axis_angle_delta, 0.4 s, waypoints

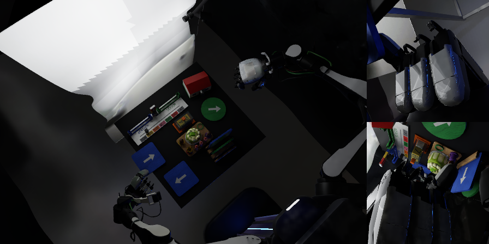R 408 -291 161, -42 44 -79, -72 -69 -1, 25, tips 40 97 67, 43 46 72, 23 74 5, 38 72 -9, 49 71 -26. L 460 249 3, 70 -71 0, 0 0 -100, 6, tips 34 -88 71, 34 -55 72, 17 -76 7, 31 -76 -4, 42 -79 -24. Camera 215 248 1392, 21 -19 -96, -68 -74 0

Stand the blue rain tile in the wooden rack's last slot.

right position: -0.1 0.0 0.0; rotation: -0.12 -0.88 0.46 0.1; gripper: 3.0; thumb: 0.0 -0.1 0.0; index: 0.0 0.1 0.0
left position: 0.0 0.2 0.3; rotation: 0.35 -0.76 0.54 0.2; gripper: 0.0; middle: 0.0 0.0 0.0; little: 0.0 0.0 0.0
